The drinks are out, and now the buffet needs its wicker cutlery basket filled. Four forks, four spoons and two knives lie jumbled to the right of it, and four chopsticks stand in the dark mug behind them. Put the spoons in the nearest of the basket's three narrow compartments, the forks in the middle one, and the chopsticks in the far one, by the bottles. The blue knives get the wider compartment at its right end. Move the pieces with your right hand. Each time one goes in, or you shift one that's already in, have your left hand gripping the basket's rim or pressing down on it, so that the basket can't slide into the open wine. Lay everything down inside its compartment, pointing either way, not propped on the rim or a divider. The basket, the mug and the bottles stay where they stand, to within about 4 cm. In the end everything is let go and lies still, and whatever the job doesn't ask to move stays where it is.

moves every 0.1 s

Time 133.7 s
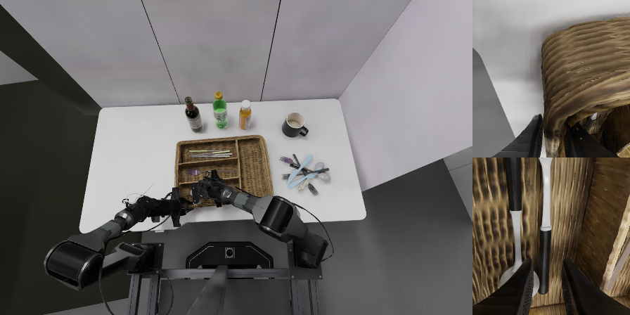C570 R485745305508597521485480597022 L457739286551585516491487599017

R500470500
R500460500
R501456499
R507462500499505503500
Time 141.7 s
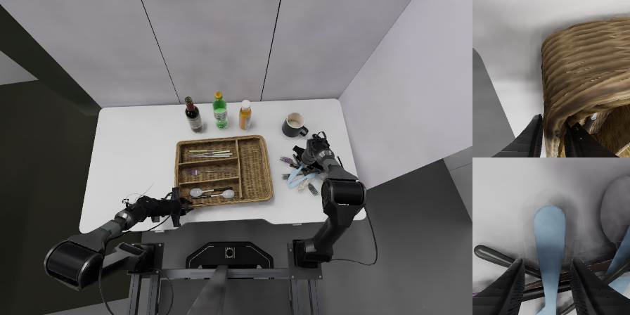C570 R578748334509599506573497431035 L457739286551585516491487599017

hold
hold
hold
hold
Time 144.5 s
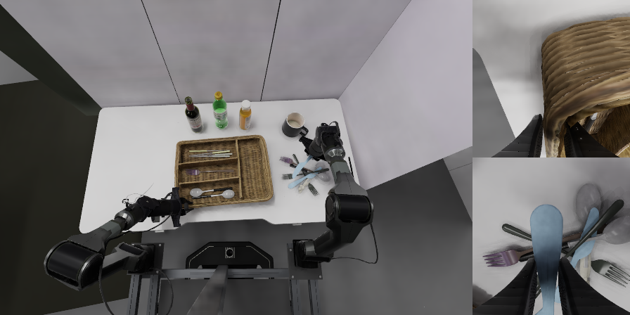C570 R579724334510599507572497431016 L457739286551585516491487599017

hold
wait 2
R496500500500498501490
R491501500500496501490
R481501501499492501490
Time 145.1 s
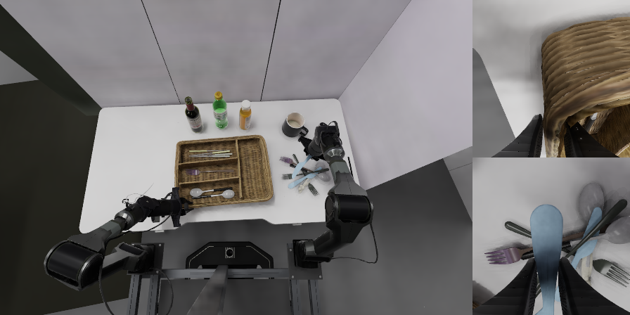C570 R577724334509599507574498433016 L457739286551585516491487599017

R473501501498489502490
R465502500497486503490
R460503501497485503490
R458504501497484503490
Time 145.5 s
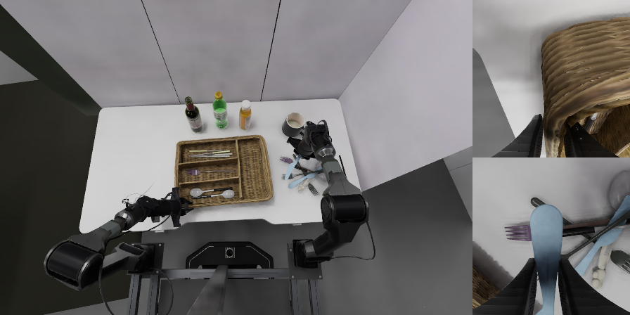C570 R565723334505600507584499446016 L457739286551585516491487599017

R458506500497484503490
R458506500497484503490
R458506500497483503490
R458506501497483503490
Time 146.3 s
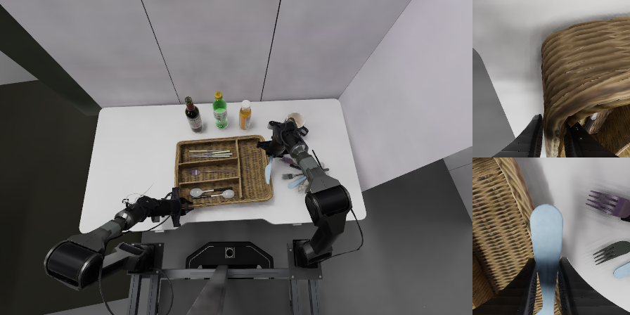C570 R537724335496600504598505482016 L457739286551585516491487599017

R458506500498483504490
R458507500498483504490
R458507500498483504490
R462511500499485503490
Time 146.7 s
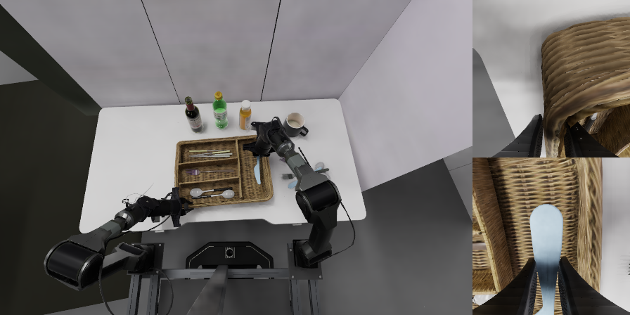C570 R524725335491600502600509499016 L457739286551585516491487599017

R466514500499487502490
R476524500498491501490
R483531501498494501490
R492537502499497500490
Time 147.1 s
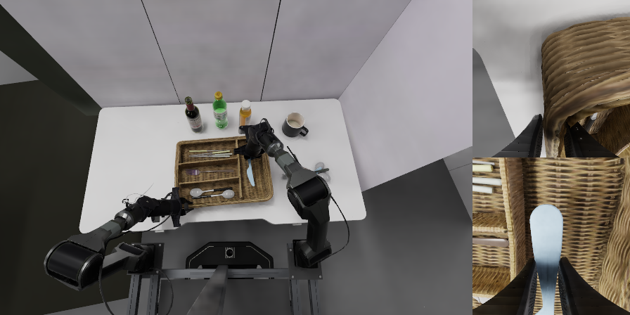C570 R515731334489599498599511512016 L457739286551585516491487599017

R496537503
R499535501
R500526499
R500522499
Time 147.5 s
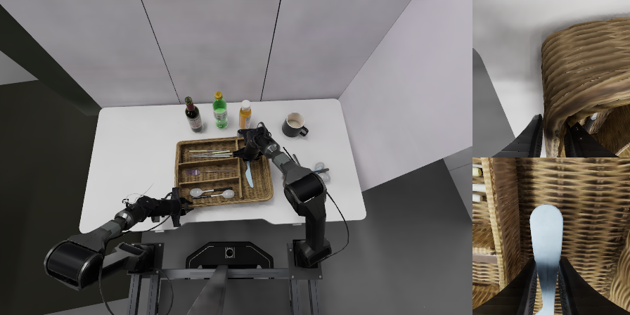C570 R514739335489599499599511513016 L457739286551585516491487599017

R500520499
R501521499
R501520498
R501519498
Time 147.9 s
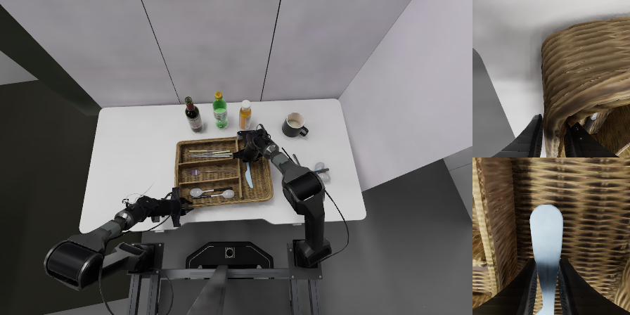C570 R514743335489599499599511513016 L457739286551585516491487599017

R501518498
R501518498
R501517498
R501514498
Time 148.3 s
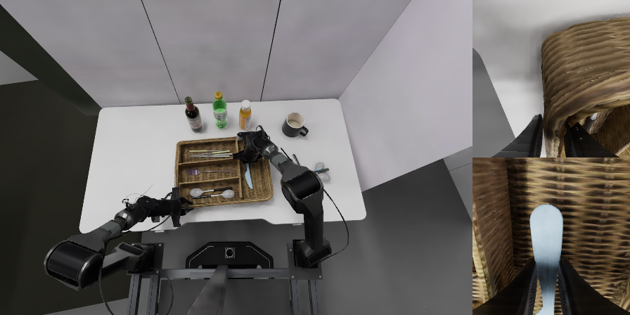C570 R514746335489599499599511513016 L457739286551585516491487599017

R501512498
R502510498
R502509498
R502509497
R502509497
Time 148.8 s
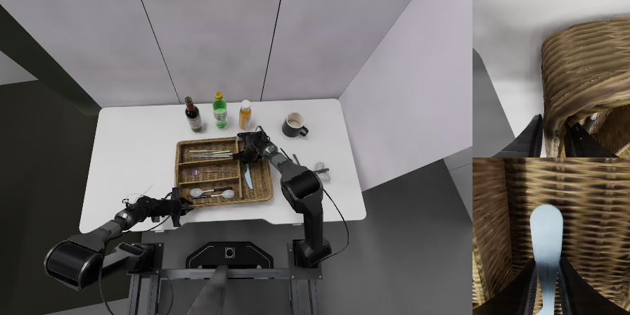C570 R514747335489599499599511513016 L457739286551585516491487599017

R501507498
R501504499
hold
hold
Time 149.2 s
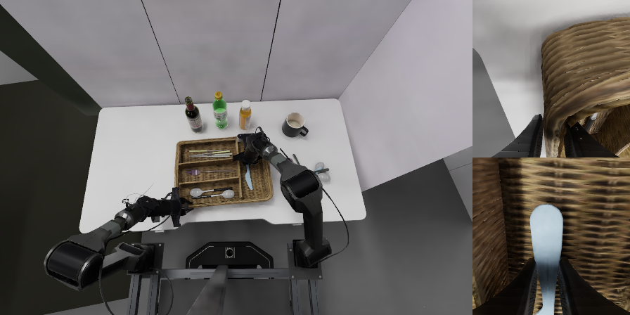C570 R514749334489599498599511513016 L457739286551585516491487599017

hold
hold
R500500500499500500514
R500500500499500500514
R500500500499500500510
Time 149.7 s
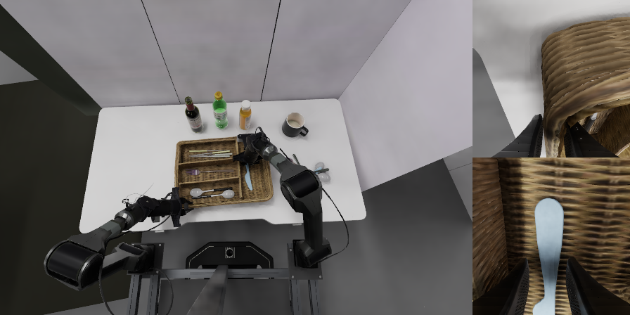C570 R514749334489599498599511513028 L457739286551585516491487599017

hold
hold
R499498501
R500494501
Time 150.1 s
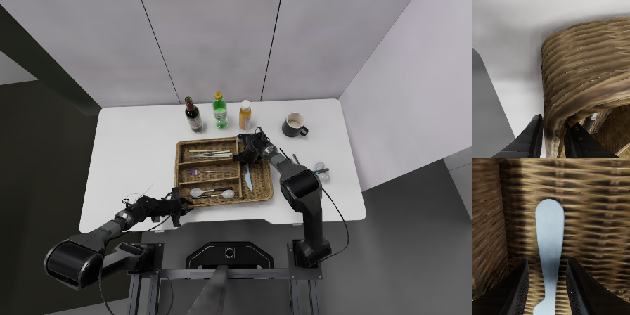C570 R514749334489599498599511513029 L457739286551585516491487599017

R500490501
R500480500
R500470500
R501459500
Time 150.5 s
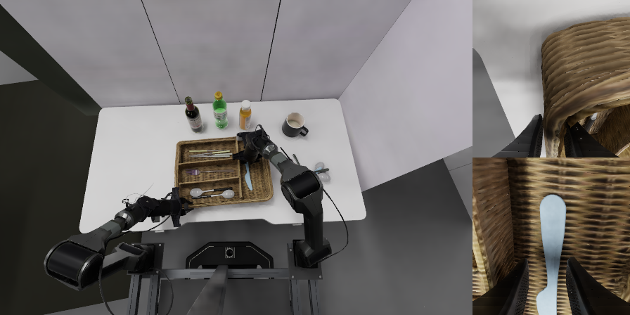C570 R514744334489599496598511513029 L457739286551585516491487599017

R501454500
R505457499502497500500
R510462498502495499500
R517473496503489498500
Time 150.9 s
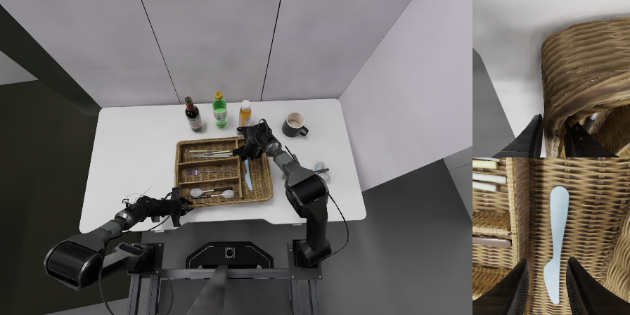C570 R514731334488599497598512517029 L457739286551585516491487599017

R524481495503483497500
R531489495504479495500
R535494492503477494500
R536497491503476494500
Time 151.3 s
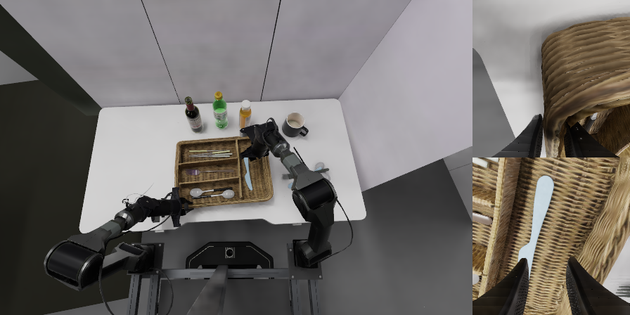C570 R523728333491600498592509539029 L457739286551585516491487599017

R536497491503475494500
R535497491503475495500
R535497492503475495500
R535497492503475495500
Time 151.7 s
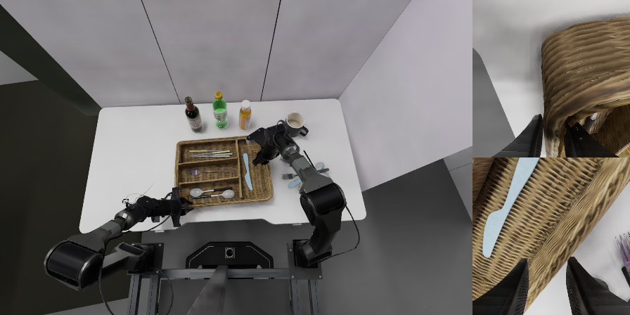C570 R533727330496600497577505563029 L457739286551585516491487599017

R535497493503475495500
R535497494503475495500
R534497494503475495500
R534497494502475495500
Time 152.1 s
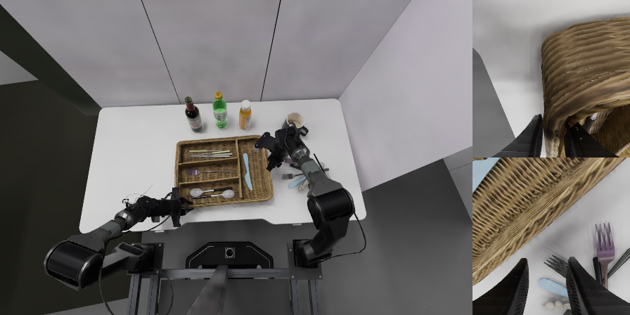C570 R544726328499600498557502582029 L457739286551585516491487599017

R534497493502475494500
R534497493502475494500
R534497493502475495500
R534498493501475495500
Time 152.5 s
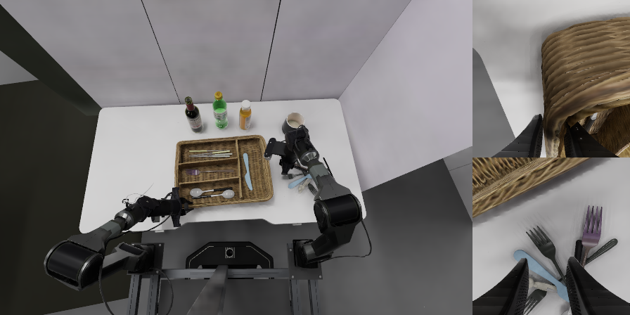C570 R554725326504600498532500595029 L457739286551585516491487599017

R534498493501475495500
R532498493500476495500
R529498494500479495500
R524498495500483496500
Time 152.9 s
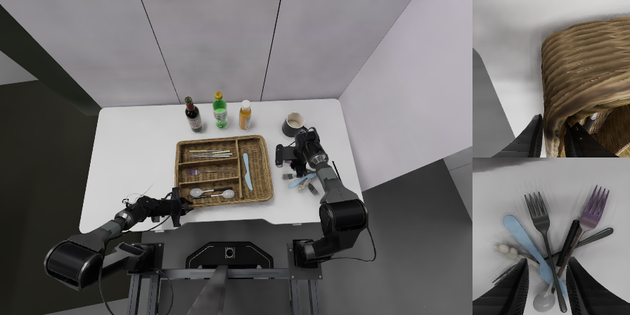C570 R563725324507600499507501600029 L457739286551585516491487599017

R516498496501489497500
R514499497501491497500
R513499497501492497500
R513499497501492497500
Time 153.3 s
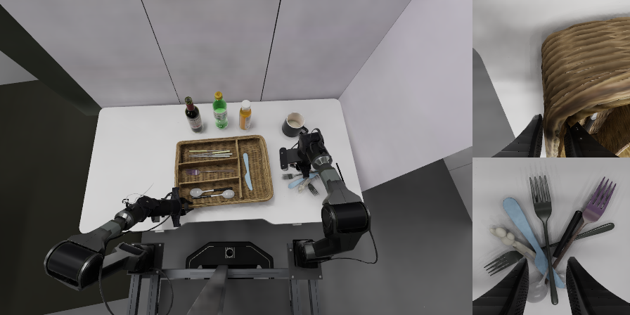C570 R566724323509600499496501600029 L457739286551585516491487599017

R513499496500492497500
R513499497500492498500
R513499496500493498500
R511499497501494498500
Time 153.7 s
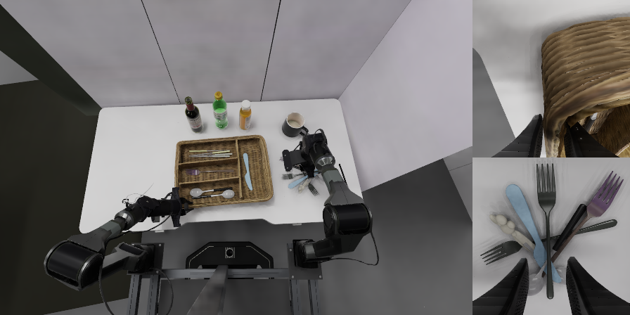C570 R569724323509600499488502599029 L457739286551585516491487599017

R508499497501496498500
R506499498
R505500498
R504500499
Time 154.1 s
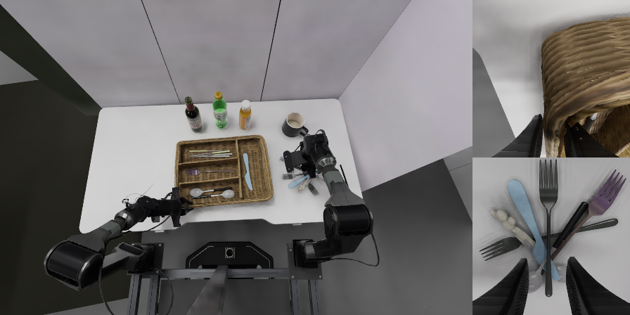C570 R570724323510600500486502599029 L457739286551585516491487599017

R504499499
R503499499
R502500499
hold
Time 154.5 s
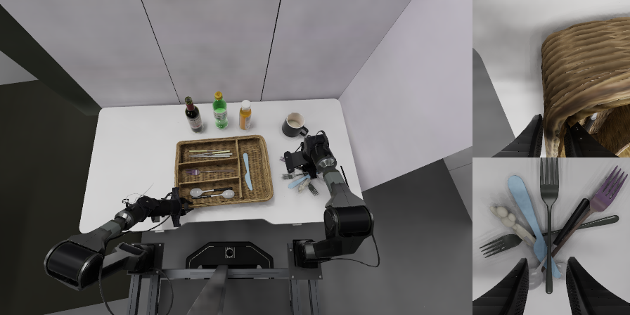C570 R571724322511599501485501599029 L457739286551585516491487599017

hold
hold
hold
R500504500500500500488
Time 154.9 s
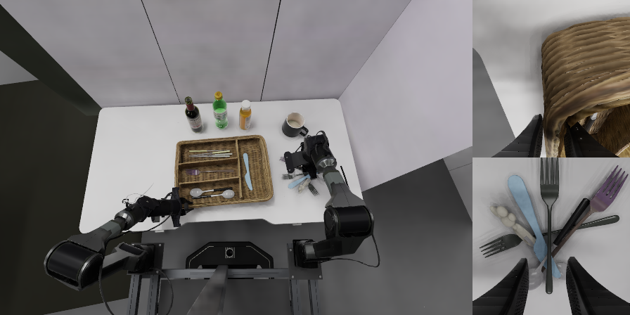C570 R571724322511599501485501599026 L457739286551585516491487599017

R500508500500500500488
R500517500500501500495
R500526501
R500535501
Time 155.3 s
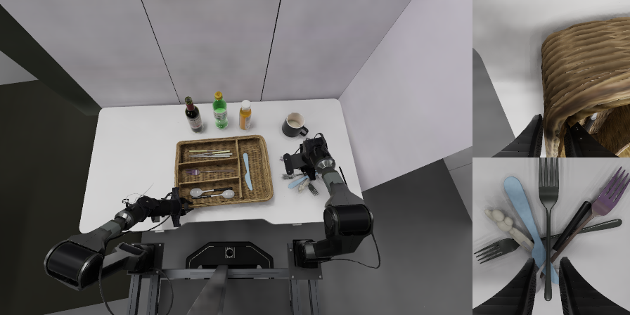C570 R571729322511599502485500599017 L457739286551585516491487599017

R500542501
R500541501500501499500
R500536501
R500530501
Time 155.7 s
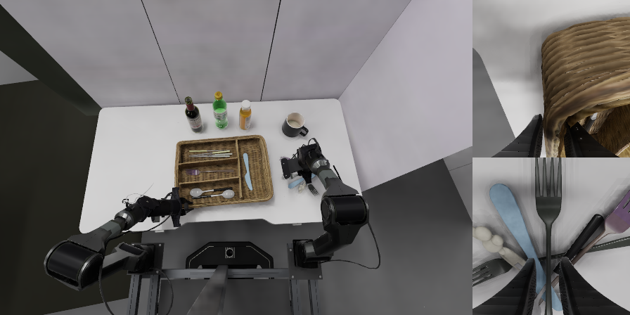C570 R571741322512599502486500599017 L457739286551585516491487599017

R499520500
R499517500
R499516499
R499517499
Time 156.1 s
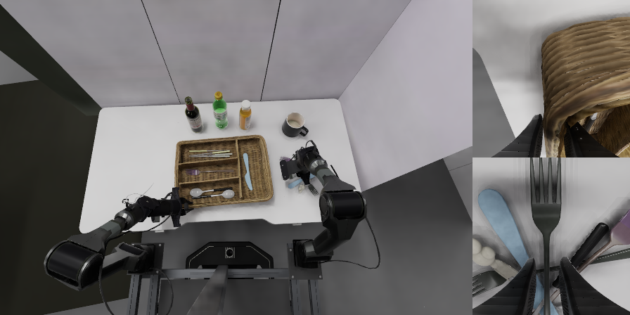C570 R571745323512599503486499599017 L457739286551585516491487599017

R499516499
R500514499
R500513499
R500513498
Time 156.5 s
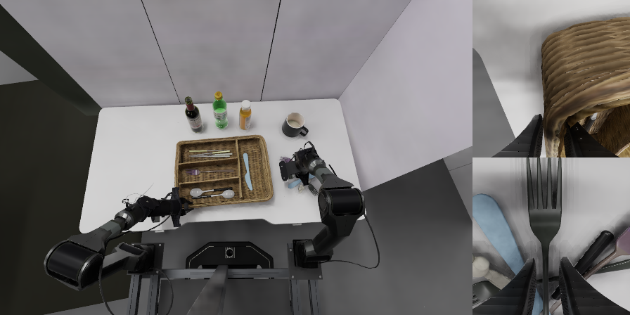C570 R571749323512599503485499599017 L457739286551585516491487599017

R500513498
R500510498
R500507498
R500505498
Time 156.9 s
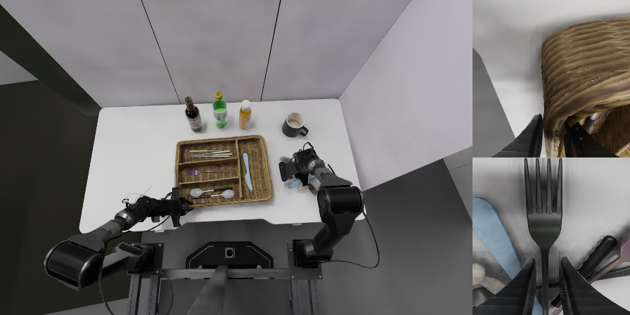C570 R571750323512599503485499599017 L457739286551585516491487599017

R500505498
R500504498
R500502499
hold
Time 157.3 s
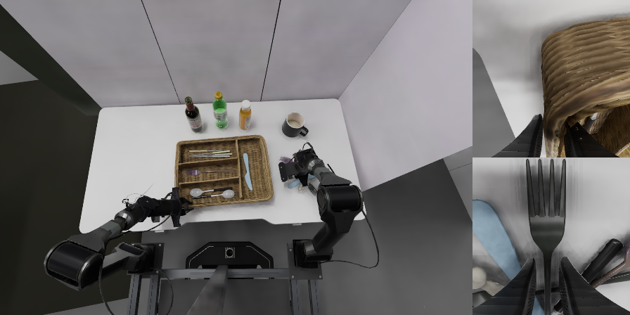C570 R571751322512599502486500599017 L457739286551585516491487599017

hold
hold
R500500500500500500482
R500500500500500500482
R500500500500500500494
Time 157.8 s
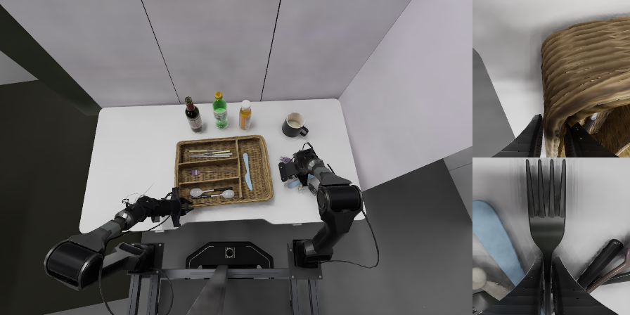C570 R571752322512599502486500599006 L457739286551585516491487599017

R500500500500500500494
R500500500500500500494
R500496500
R500492500
R500482500
R500472500
R499461501
R498455503
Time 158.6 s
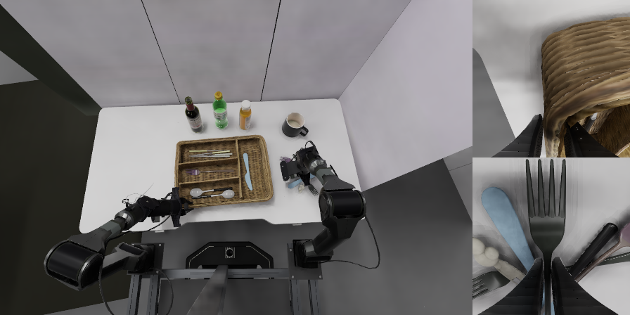C570 R572744322513599501486501599006 L457739286551585516491487599017

R497452502
R497452501
R497452501
R497452501
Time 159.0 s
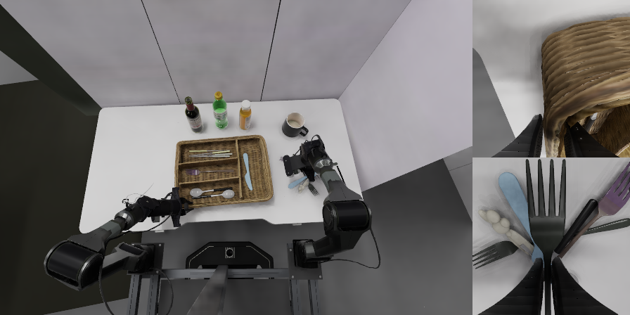C570 R573730322513599501487500599006 L457739286551585516491487599017

R496466500
R496480500
R496490500
R496492501
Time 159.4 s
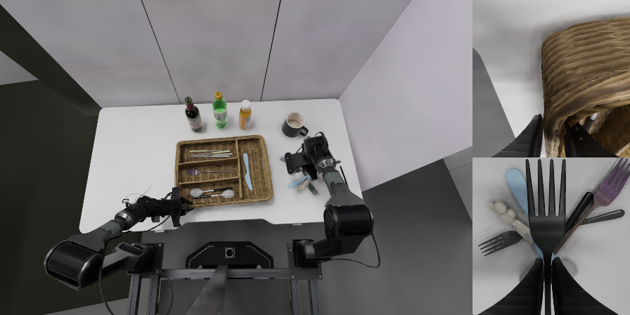C570 R573726322514599501487501599006 L457739286551585516491487599017

R496492502
R496492502
R497493501
R498496501
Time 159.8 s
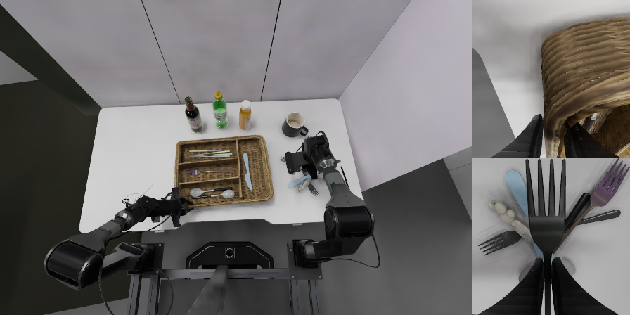C570 R572724322513599501487500599006 L457739286551585516491487599017

R498498500
hold
hold
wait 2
R496500500
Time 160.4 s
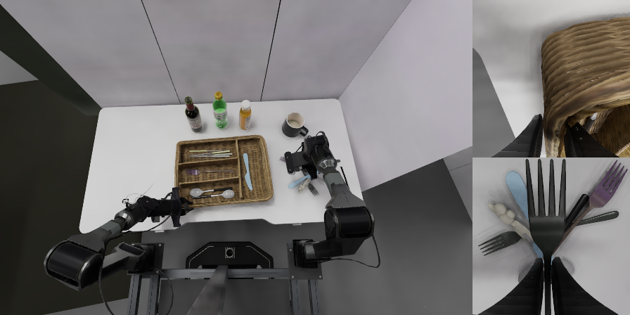C570 R572724323512599502486500599006 L457739286551585516491487599017

R491500501501500501494
R480500501501501502494
R472501501501502503494
R464501501501503504494
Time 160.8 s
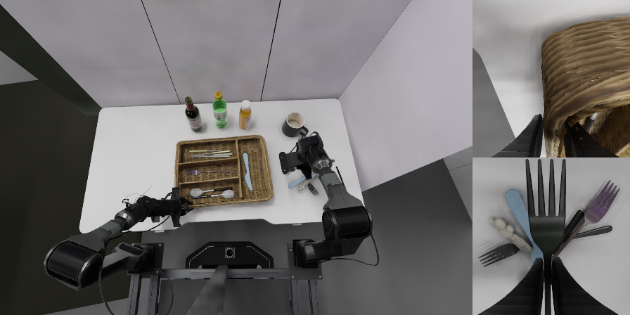C570 R565724323510599503485499599006 L457739286551585516491487599017

R460501502501503504494
R457502502501503504494
R457503501501503504494
R457505501500504504494
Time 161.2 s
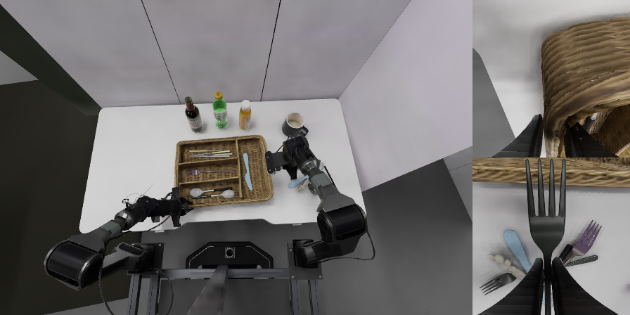C570 R551723323506600505487496599006 L457739286551585516491487599017

R457505502500504504494
R456505502500503504494
R457505502500503504494
R457505502500503504494
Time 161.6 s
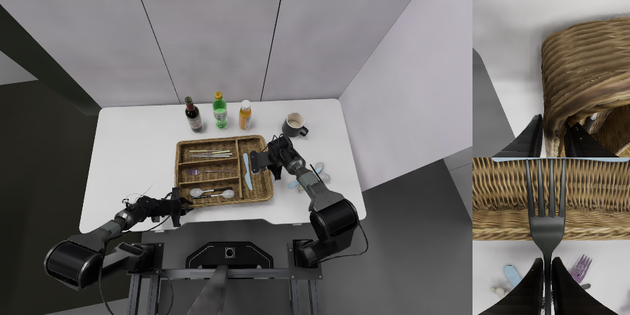C570 R538723323502600506489494599006 L457739286551585516491487599017

R457506502500504504494
R456506502501504504494
R456505503501503504494
R456505503501503504494
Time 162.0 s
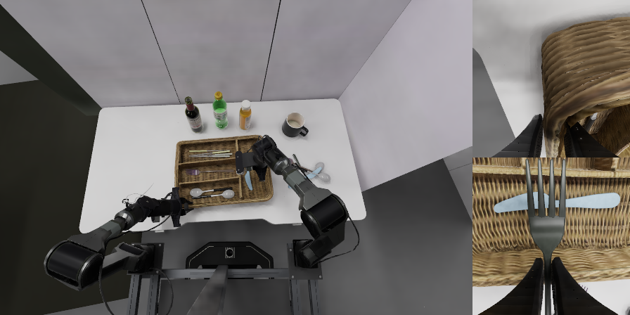C570 R524724322498600506492493599006 L457739286551585516491487599017

R456505503501503505494
R456505503500504505494
R455505503500504504494
R455505504501503504494
